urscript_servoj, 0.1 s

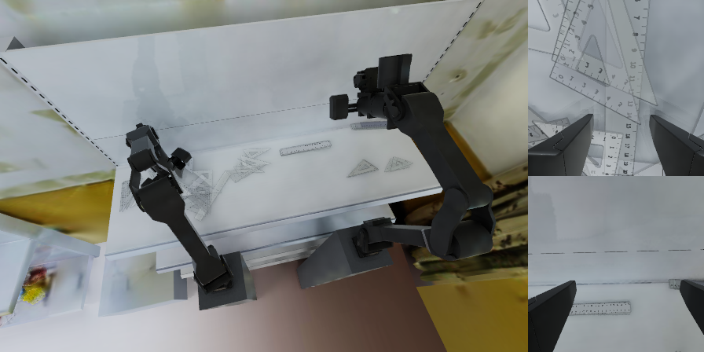R joints 0 71 75 -43 1 1, 362 -239 279, 77 -1 -63, -2 -100 0, 86. L joints 19 120 88 -61 1 -28, 360 359 19, -3 -2 -100, 73 -68 -1, 45. Camera -85 118 754, 47 -10 -87, -21 -98 0
servoj([-0.0077, 1.2399, 1.3052, -0.7469, 0.0091, 0.0140]) # right
rq_move(1) # right
servoj([0.3347, 2.0932, 1.5399, -1.0593, 0.0128, -0.4831]) # left
rq_move(123) # left

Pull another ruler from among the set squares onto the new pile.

servoj([0.3344, 2.1007, 1.5321, -1.0455, 0.0122, -0.4829]) # left
rq_move(124) # left
